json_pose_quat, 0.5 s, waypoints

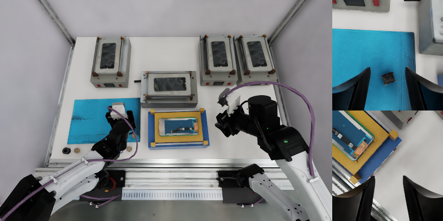R 214 -185 194, 50 49 -71, 70 -71 0, 45. L 276 217 70, 92 8 -39, 9 -100 1, 54. Camera 20 24 844, 34 0 -94, 0 -100 0
{"right": {"position": [0.214, -0.185, 0.194], "rotation": [0.143, -0.856, -0.351, -0.352], "gripper": 0.045}, "left": {"position": [0.276, 0.217, 0.070], "rotation": [0.023, -0.834, -0.042, -0.550], "gripper": 0.054}}

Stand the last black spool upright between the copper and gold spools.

{"right": {"gripper": 0.046}, "left": {"position": [0.253, 0.214, 0.066], "rotation": [0.086, -0.828, -0.124, -0.540], "gripper": 0.055}}
